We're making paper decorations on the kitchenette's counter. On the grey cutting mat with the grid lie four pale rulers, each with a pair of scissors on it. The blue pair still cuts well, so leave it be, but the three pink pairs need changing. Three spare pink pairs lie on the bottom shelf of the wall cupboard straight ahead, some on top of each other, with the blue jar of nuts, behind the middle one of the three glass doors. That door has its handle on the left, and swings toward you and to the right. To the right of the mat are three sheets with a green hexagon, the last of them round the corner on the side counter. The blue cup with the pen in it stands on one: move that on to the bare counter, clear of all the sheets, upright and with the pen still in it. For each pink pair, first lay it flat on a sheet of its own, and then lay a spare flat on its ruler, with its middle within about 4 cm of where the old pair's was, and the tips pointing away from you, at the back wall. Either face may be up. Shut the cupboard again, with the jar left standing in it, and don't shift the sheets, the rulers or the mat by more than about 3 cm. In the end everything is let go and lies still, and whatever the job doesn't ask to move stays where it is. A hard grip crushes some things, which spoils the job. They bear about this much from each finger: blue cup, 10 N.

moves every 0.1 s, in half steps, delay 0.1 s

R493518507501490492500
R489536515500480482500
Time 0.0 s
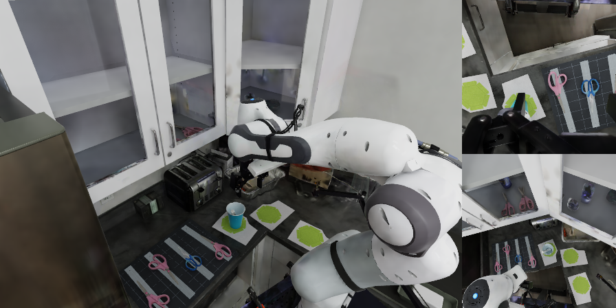C533 R518659431502600496417500444088e583575335

R477564528501462468500
R464586543500450458500
R453598554501442452500
R446602561499438450500
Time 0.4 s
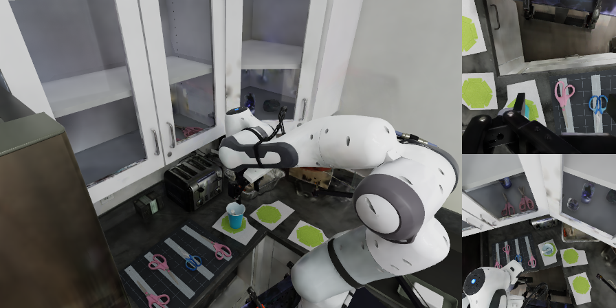C533 R517670433521598499431514429088e576573344

R444604565499438448500
R441602567497438447500
R441600567497438449500
R439600567497438449500
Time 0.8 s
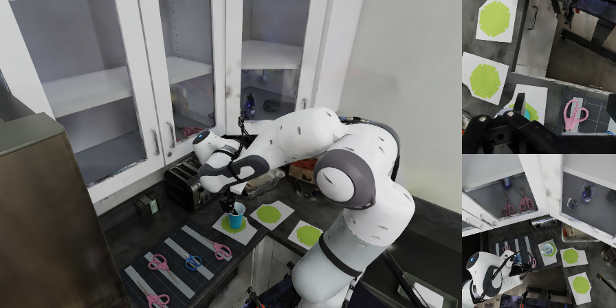C533 R511685440546588509463529412088e561572362

R442600565497438449500
R442600563497438449500
R444598559497440447500
R446596559499440446500
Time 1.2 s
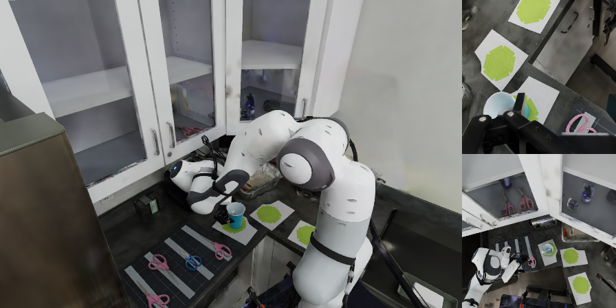C533 R505701448560575527501533406088e545578378

R448598561499442444500
R450602562499442444500
R454610564501442446500
R459618568501442446500
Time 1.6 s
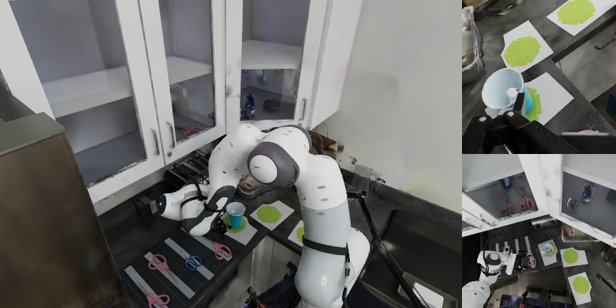C533 R499717455567558547539527412088e530591391

R467628573501442444500
R473636576503442444500
R481640577503446448500
R485638573505450450500
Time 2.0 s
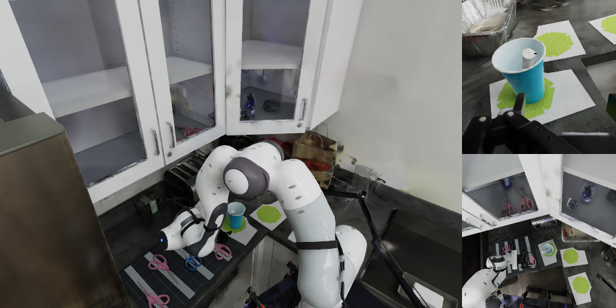C533 R497738463562542567569512429088e516608398

R488608561506462462500
R485576551505472470500
R482536537506482482500
R479504526505490490500
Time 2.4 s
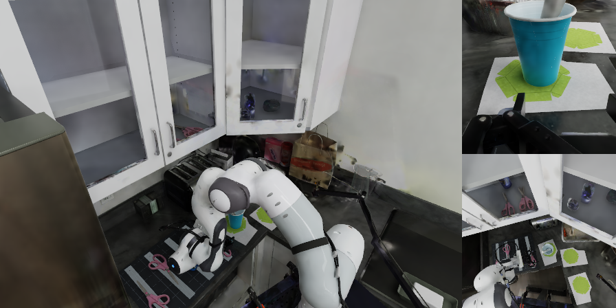C533 R498755469556533577581500441088e508623401

R480486520505494494500
R482480516504496496500
R487482513504496496500
R491482511506496497500
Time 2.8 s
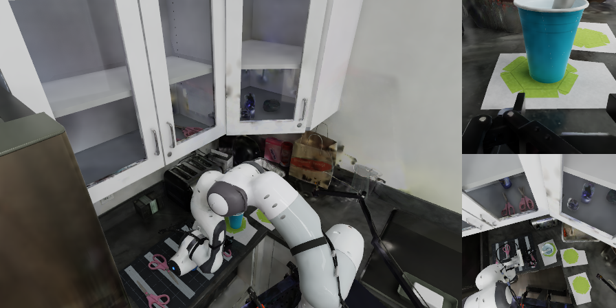C533 R496755471555532577582500442088e507625401

R493486507504498496500
R495490506
R498496502
hold
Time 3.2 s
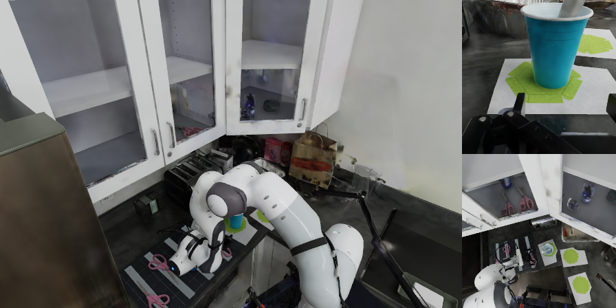C533 R495754472554529579582500443088e507625401

hold
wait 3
R510500517
R521498534
R533498555
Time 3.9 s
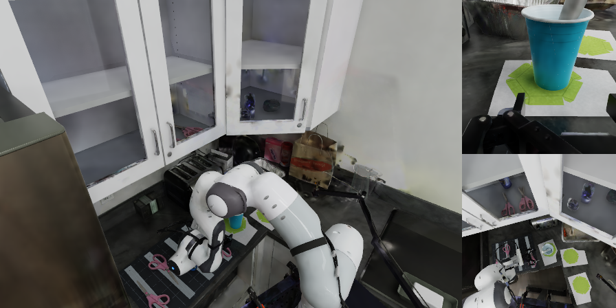C533 R496753473555528579582499443088e507625401

R540500570
R541506572496500504500
R540510568493500505500
R533512557493498505500
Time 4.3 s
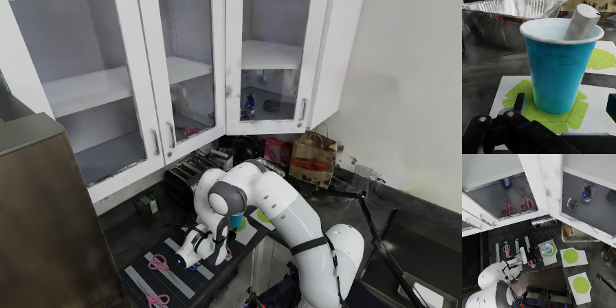C533 R503751484556526579582499443088e509625404

R528512549493498505500
R522512540493498505500
R521512538493498505500
R515512532493498505500
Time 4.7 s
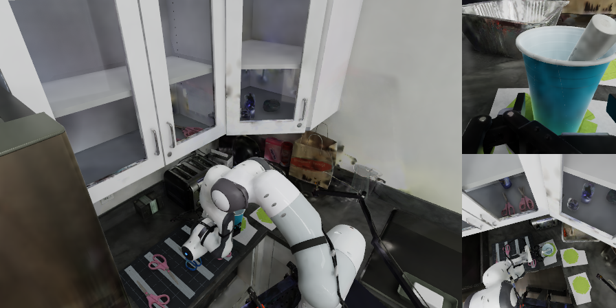C533 R507751490555526579582499443088e511625406

R513514527493498505500
R508514517493500505500
R503514510493500505500
R499514506493498505500
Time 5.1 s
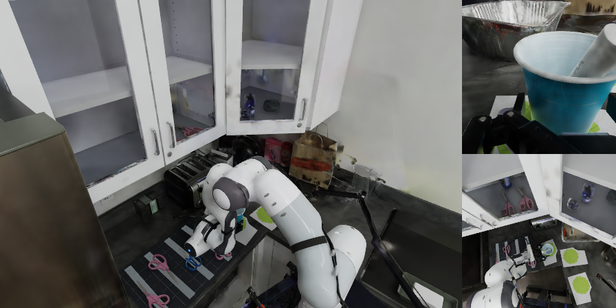C533 R509751493555526579582499443088e512625408

R498514504493498505500
R498514504493498505500
R500514502493498505500
R500512502495500506487
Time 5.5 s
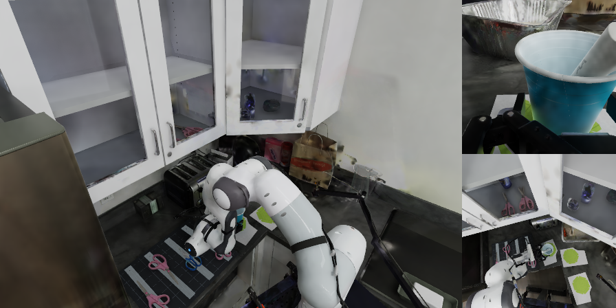C533 R509752493555527579582499443088e512625408

R502508502498500504487
R500504500498500502489
R498500498
R498502496
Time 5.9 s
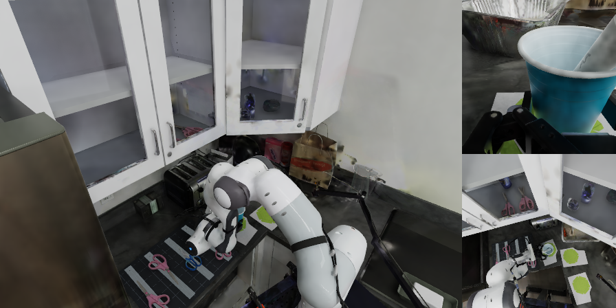C533 R509753494554529579582499443075e513625408

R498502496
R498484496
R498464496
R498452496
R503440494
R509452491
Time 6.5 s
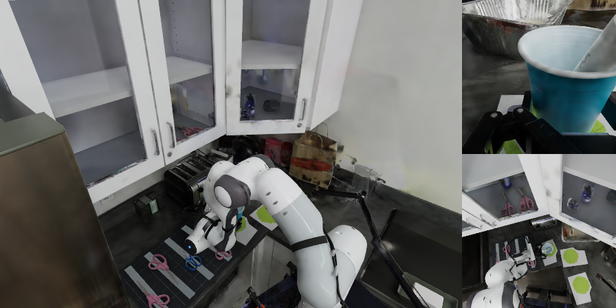C533 R508749495553529579583500444075e514623408

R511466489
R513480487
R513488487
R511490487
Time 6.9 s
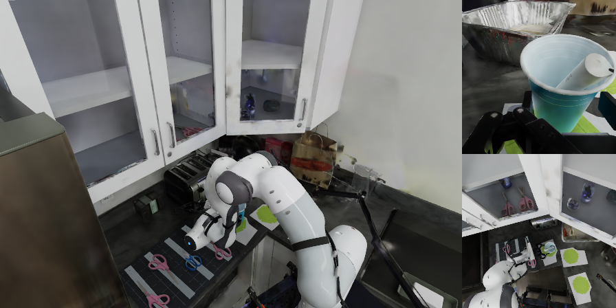C533 R508746495553530579583500444075e515620407

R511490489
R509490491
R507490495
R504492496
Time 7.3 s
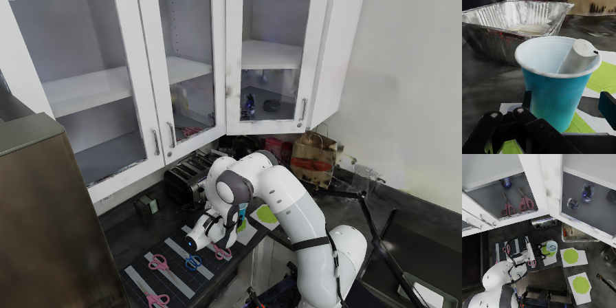C533 R509745494553530579583500444075e515619407

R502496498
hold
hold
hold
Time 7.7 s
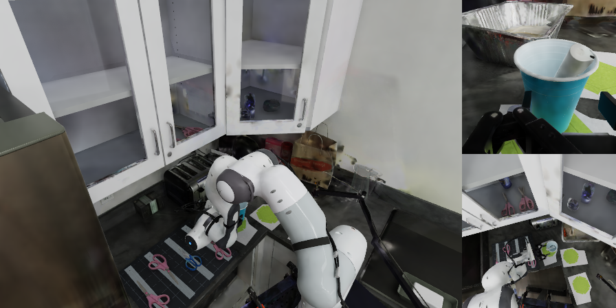C533 R509745494554530579583500444075e515618407

R494520497500502500508
R486540499502502500508
R489552511502502500511
R493560528502502498505
R504552541
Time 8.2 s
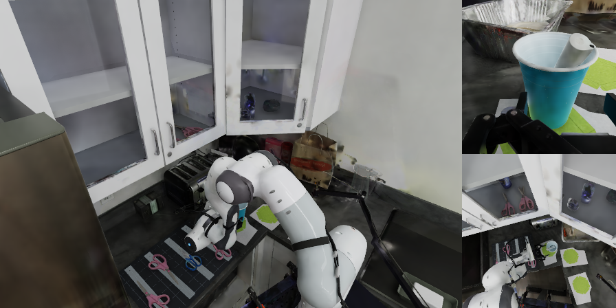C533 R508748493554531578583499444088e515620408

R511540551
R517526556
R516518560
R511516553
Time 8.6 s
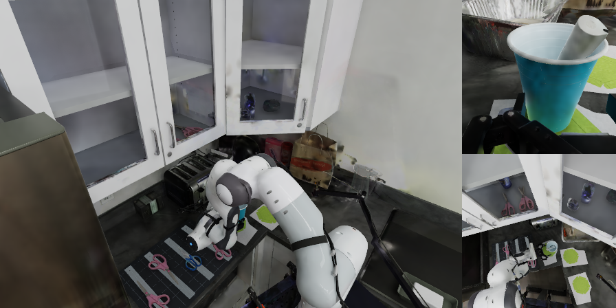C533 R512751498557530577581499441088e515624410

R503516549502494500500
R496518538502492500500
R489518529502492500500
R486520525502492500500
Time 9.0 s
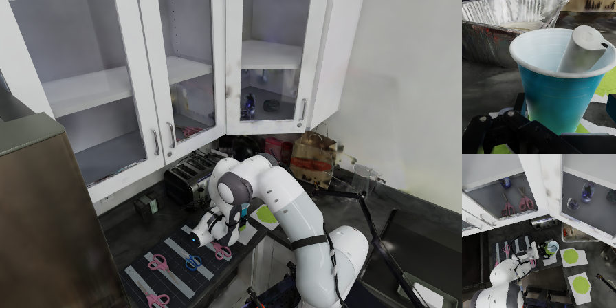C533 R515751501557530576580499440088e516625412

R486520523502492500500
R486520523502492500500
R486518523502492500500
R488516519502492500487
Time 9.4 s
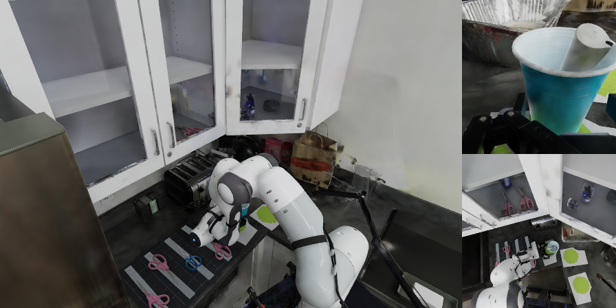C533 R514752502556530577581499442088e516626412

R491512513502494500487
R493506507502498500490
R494500501
R494498497
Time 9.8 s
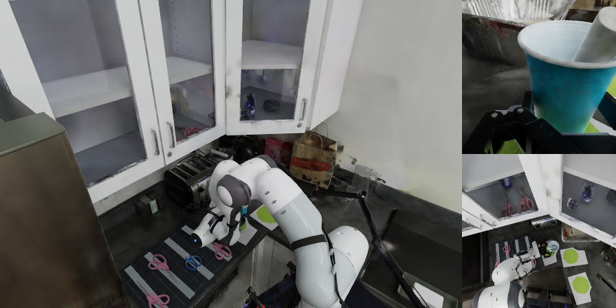C533 R513753504554529579582499443074e515628412

R498498496
R502478496
R504460496
R506448497
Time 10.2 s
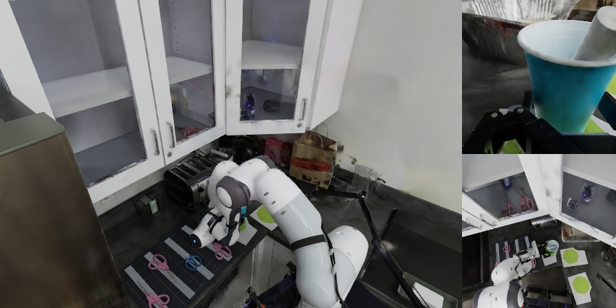C533 R512753504554529579583499444074e515627412

R507438495
R509446489
R514460483
R516472481
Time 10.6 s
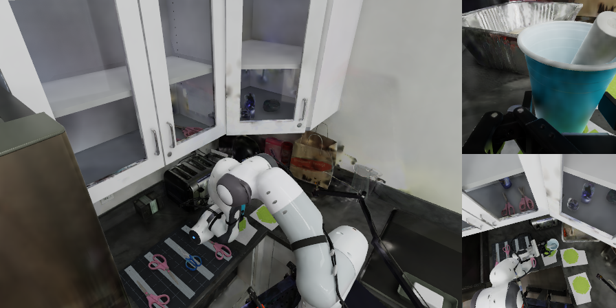C533 R511748506554528580583502444074e516625411

R516480481
R514482481
R514482483
R511482485
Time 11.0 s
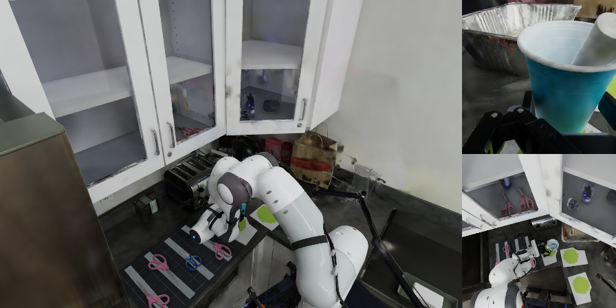C533 R512747505554528579583501444074e516623411

R509486489
R505490492
R502498496
hold
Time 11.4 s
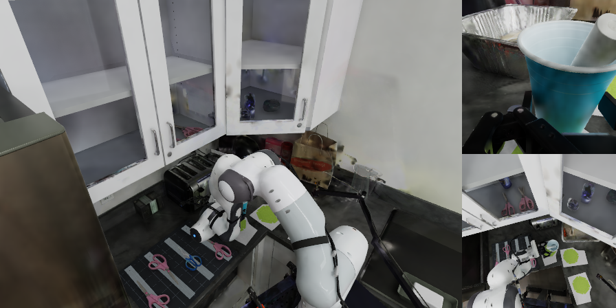C533 R513744504555529579582499443074e517620410

R498506500
R498506502
R498506502
R498504502
R498504502
R498504502
R498504502
R498504504
R517504508
R537504514500504500500
R576504523500510500500
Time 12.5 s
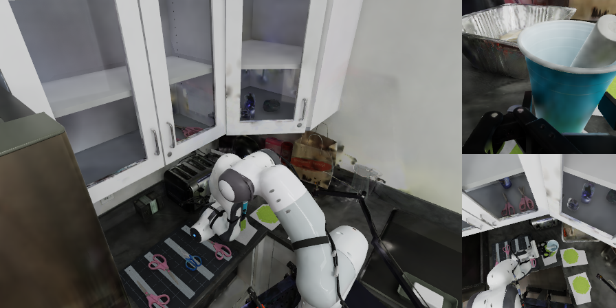C533 R514745503555529578582499443074e518620410

R608502530500514502500
R631502534500516502500
R643502534502518504500
R641500533502518504500
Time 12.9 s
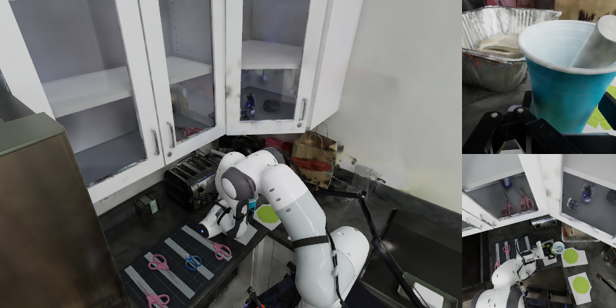C533 R531745508562529573577498436074e521620414

R638498531502516504500
R634496533502514504500
R634496533504512504500
R633496535504512504500
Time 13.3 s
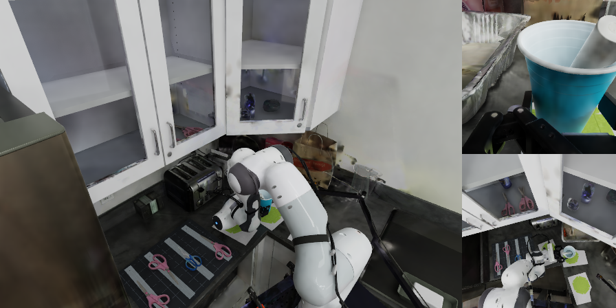C533 R552745513569529566570497428074e527620418

R633498535504512504500
R633500535504512504500
R631502536504512504500
R631504540504512504500
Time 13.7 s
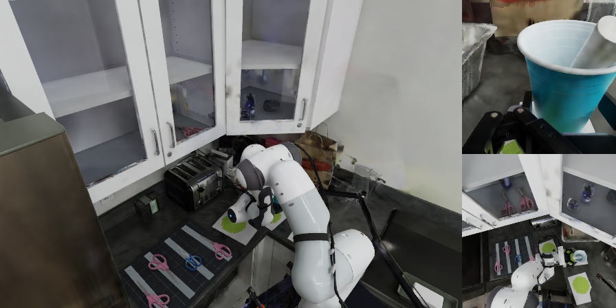C533 R572744517575529560563498422074e534620423

R630506544504512502500
R630508548504512502500
R632510549502512500500
R622520548502510500500
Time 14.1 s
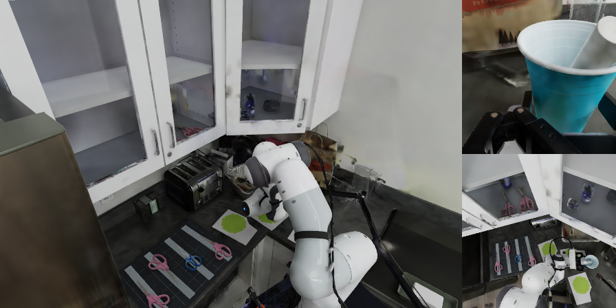C533 R593744521580530552555499417074e541622427

R614530547500508500500
R581544540
R553554533500502498500
R524552526
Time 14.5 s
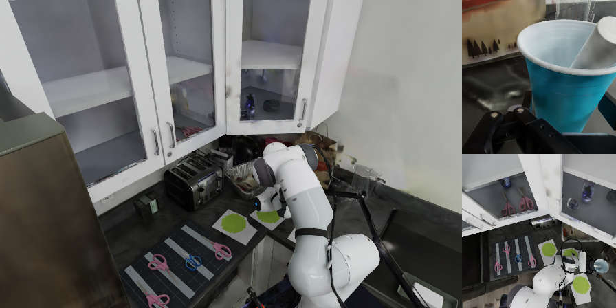C533 R607748524583530547550500413074e547627431

R508546523
R502532518
R503518514
R505508513
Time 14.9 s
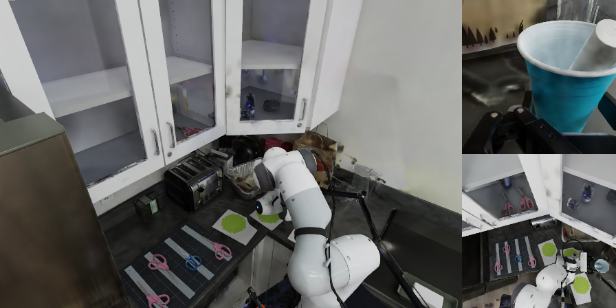C533 R608753526583530548551499414074e548632433

R505504511
R505504509
R507504507
R508506505502500500513
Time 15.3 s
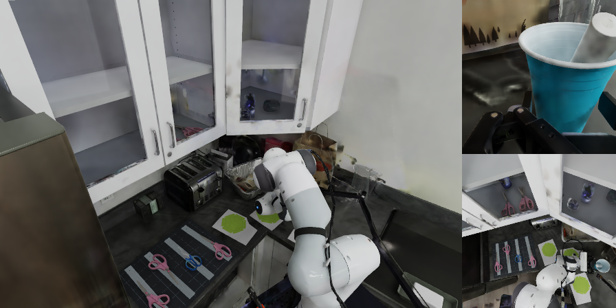C533 R608753527582529548551499414074e548633433

R506506505502500500513
R504504502502498500511
hold
hold
